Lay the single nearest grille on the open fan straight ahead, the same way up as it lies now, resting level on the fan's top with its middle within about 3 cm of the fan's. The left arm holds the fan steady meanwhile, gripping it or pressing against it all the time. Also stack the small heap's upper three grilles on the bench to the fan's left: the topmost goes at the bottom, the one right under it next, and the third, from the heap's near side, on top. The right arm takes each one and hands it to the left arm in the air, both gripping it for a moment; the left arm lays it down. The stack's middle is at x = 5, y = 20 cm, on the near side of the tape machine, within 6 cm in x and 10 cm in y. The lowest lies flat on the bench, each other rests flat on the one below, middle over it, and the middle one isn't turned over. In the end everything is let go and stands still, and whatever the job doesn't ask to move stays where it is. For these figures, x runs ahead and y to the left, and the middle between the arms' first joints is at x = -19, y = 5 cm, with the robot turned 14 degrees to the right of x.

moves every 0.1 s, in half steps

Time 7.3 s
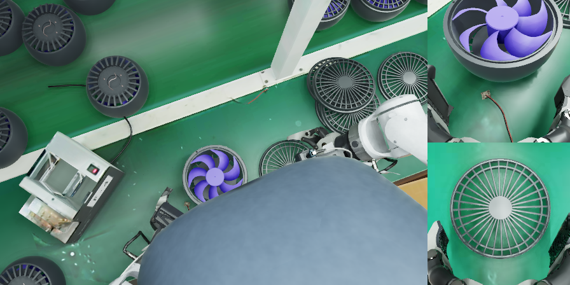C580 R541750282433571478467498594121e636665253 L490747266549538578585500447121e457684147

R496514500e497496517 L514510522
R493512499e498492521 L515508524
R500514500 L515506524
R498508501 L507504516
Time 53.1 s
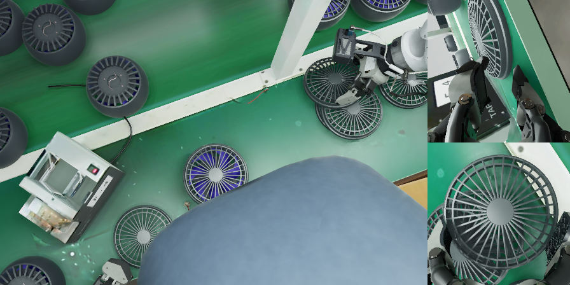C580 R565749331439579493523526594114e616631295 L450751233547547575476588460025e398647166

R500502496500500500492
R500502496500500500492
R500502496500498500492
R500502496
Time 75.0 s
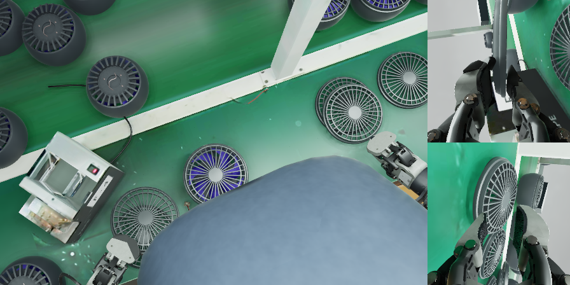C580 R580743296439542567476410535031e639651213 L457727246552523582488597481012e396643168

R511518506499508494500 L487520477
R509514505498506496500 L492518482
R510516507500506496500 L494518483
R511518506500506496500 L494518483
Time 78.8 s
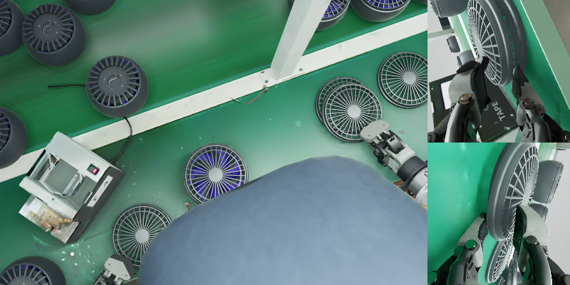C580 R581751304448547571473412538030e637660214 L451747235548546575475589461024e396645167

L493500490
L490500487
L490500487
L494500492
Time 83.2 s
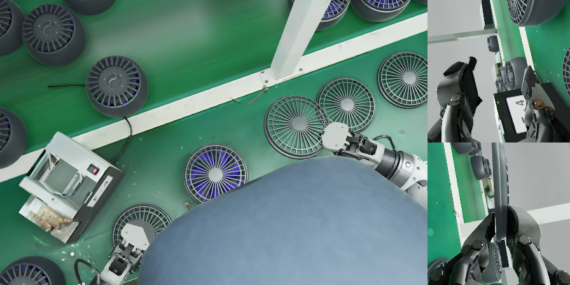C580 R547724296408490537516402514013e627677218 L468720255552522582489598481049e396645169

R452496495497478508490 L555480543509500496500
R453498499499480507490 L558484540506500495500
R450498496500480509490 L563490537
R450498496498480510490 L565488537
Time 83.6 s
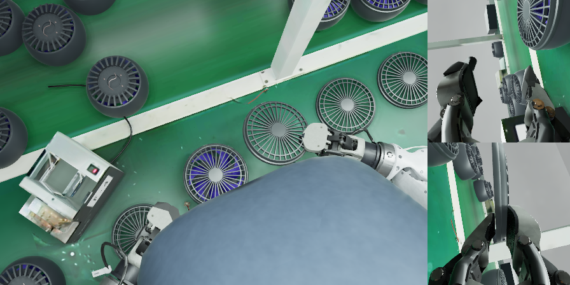C580 R539724295404486524519403518013e625681225 L478719261552520583490598483049e398654172

R471498500499488507490 L565488537e524558509
R490498502 L566490538e529560511
L566490534
L566490534
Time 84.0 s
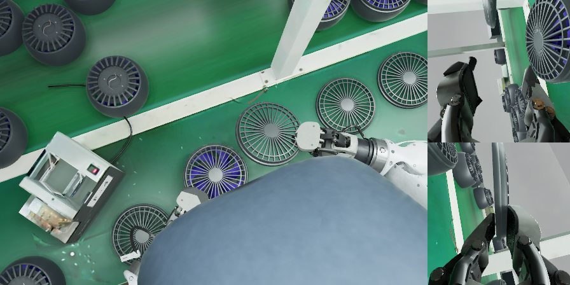C580 R535723295403483519520404519013e623684228 L493718268552519583490598483049e404667175

L564492535
L559492533
L539494522
L531494519
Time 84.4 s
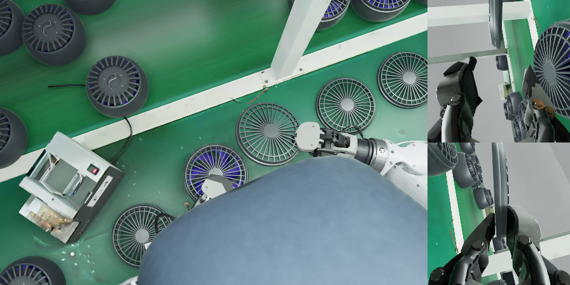C580 R535723295403483519521404519013e623684228 L503717274553519583491598484049e409675179

L528498518
L530494517
L524496515e510514526
L519496513e505510526
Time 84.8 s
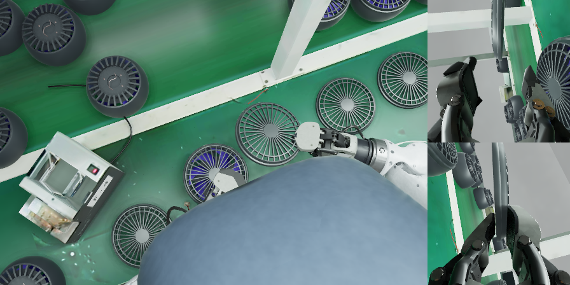C580 R535723295403483519521404519013e623684228 L508717276552518583491598484049e412679183

L516496510
L512498508
L512498508
L510498508
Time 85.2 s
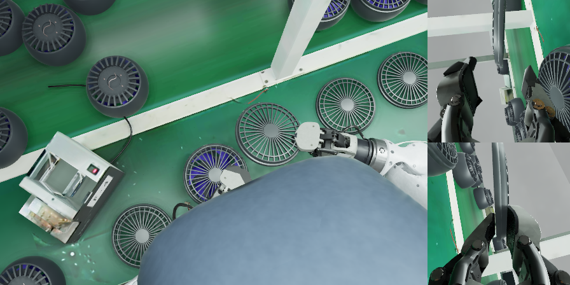C580 R535723295403483519521404519013e623684228 L511717278553518583491598484049e414681185

L510496508
L508498507e498502521
L504498505e496498520
L502496504
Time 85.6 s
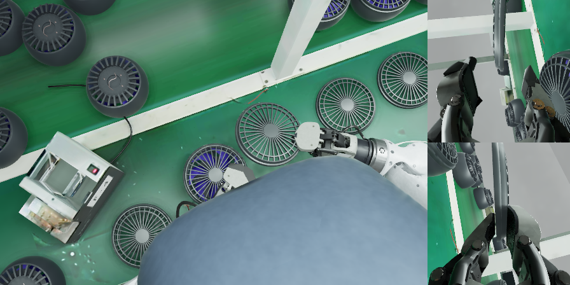C580 R535723295403483519521404519013e623684228 L512717278553519583491598484049e414681187

L501496502
L501496502
L501496502
L499496503
L499496503
L499496503
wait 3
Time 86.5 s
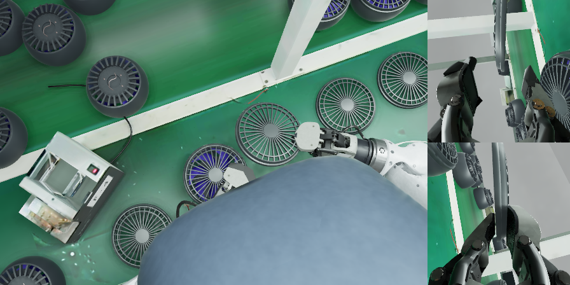C580 R535723295403483519521404519013e623684228 L512717278553518583491598484049e414681188

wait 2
L508502514501500502494
L516506526501500502494
L521506532501500502490
L517506528501500502493
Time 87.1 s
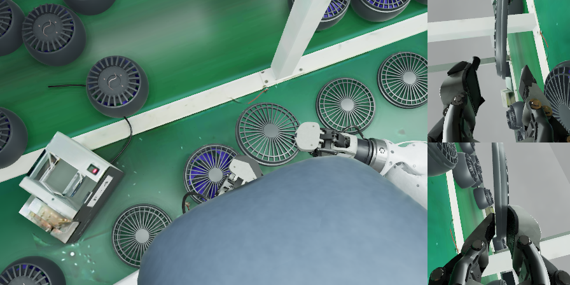C580 R535723295403483519521404519013e623684228 L515717283552518583490598485040e417684191

L511504519
L509506516500500500494
L508506514500500500494e504502523
L508504514e503500525
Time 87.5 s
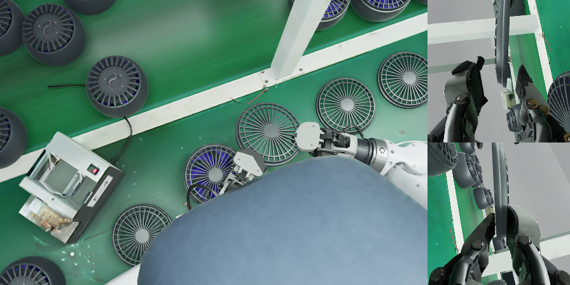C580 R535723295403483519521404519013e623684228 L517718286552518583490598485033e418685194

L506504508
L506504508501502502495
L506504508500500500495
L509504511
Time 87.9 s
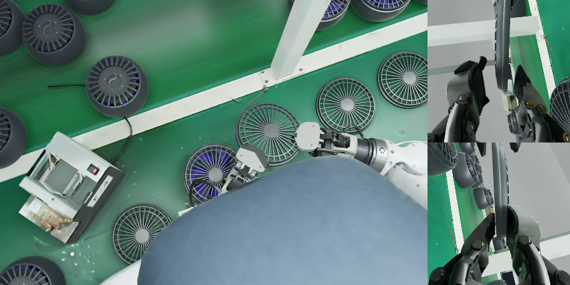C580 R535723295403483519521404519013e623684228 L518718288553518583490598485029e419685197

L506504508
L502502504499500503492
L499502503499500503492
L500500500500500500484
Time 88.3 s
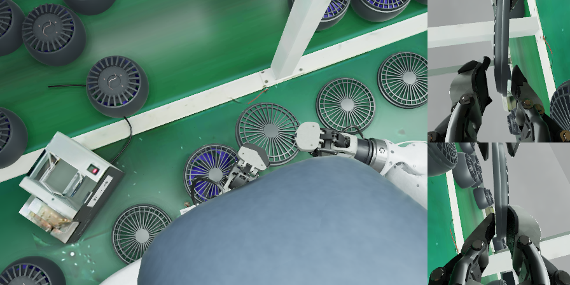C580 R535723295403483519521404519013e623684228 L519719289552518583489598485020e420686197

L500500500500500500486
L500500500500500500488
L500500500500500500491
L500500500500500500495
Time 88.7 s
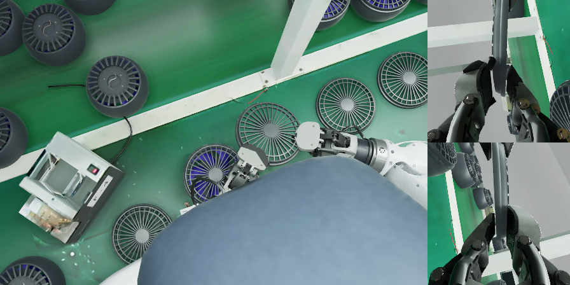C580 R535723295403483520521404519013e623684228 L519719289552518583489598485012e420686197

L500500500500500500495
L500500500500500500495
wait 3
R500502500499500498538
R500500500499500498538
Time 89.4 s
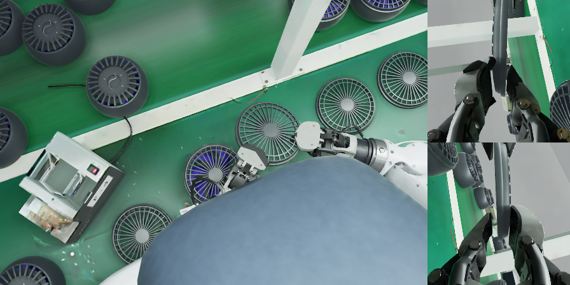C580 R535724295403483519520404519029e623684228 L518719289552518583489598485012e420686197

R501498502500500500530
R501498502501500502510
hold
hold
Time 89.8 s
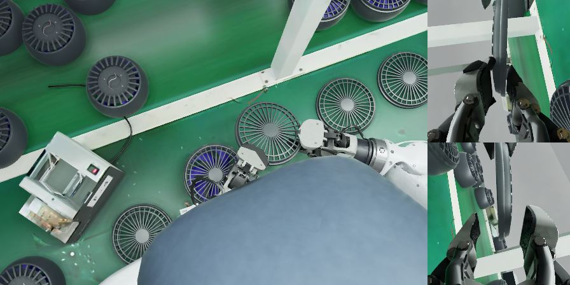C580 R535724295403484519520404519049e623684228 L518719289552518583489598485012e420686197

R500496500
hold
R516500497
R532504494
R545508493
R549504491
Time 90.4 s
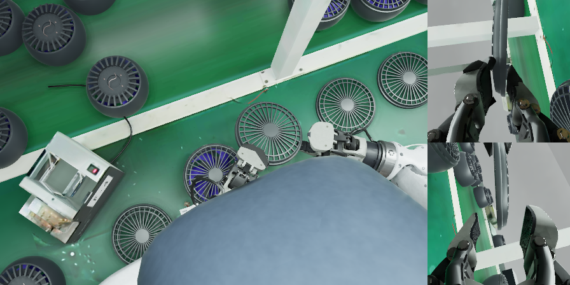C580 R541724293403482519521404519049e625682227 L518719289552518583489598485012e419685197

R554494489499500498506 L483502488
R560486486499500498506 L465502476
R558482487499500498509 L448508462
R551482486499500498506 L442508458496500502490
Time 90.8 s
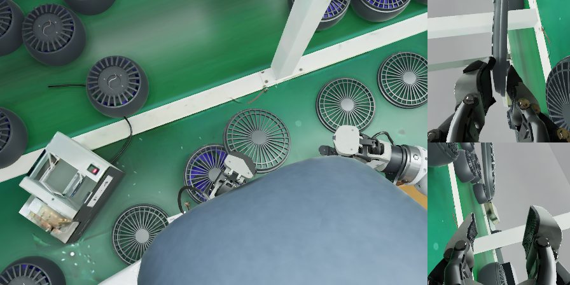C580 R551722291403483519521404520056e629677225 L513718285552517584490598486012e415682194

R545482488e530460504 L442510458
R525488493e522472510 L442506458
R508498494 L440508455
L441508457496500502490
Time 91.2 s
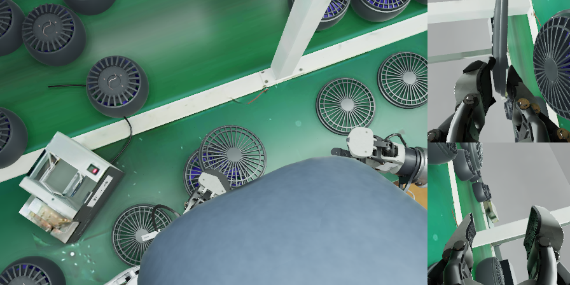C580 R556720290403484519520404520059e633672226 L499719276552519583490598484012e406673185

L442510458
L439508457496500502490
L440510459
Re507492510 L442508458
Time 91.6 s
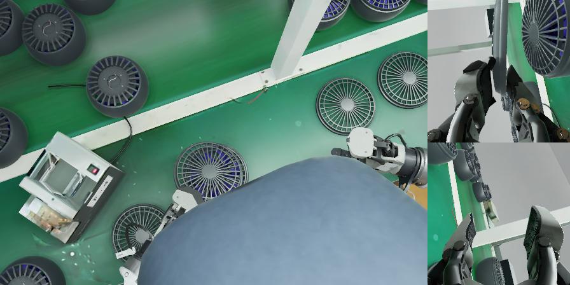C580 R556720290403483520520404520059e633672226 L487720268552520583489598483012e400663179

Re507492510 L441508457496500502490
L441510457
L439508457496500502490
L438508456
